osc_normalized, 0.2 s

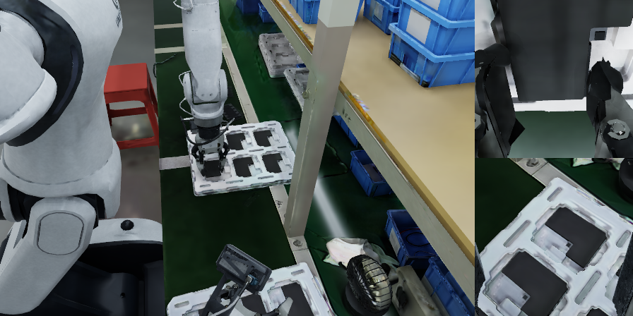R 317 -389 174, 67 64 -38, 69 -72 0, 81. L 287 64 31, 0 -18 -98, 100 0 0, 40. Camera 218 -654 726, 14 73 -67, 98 -19 0

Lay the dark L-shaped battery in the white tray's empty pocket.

[0.000, 0.000, 0.000, 0.000, 0.000, 0.000, -0.34, -0.001, 0.001, -0.004, 0.000, 0.000, 0.000, 1.00]
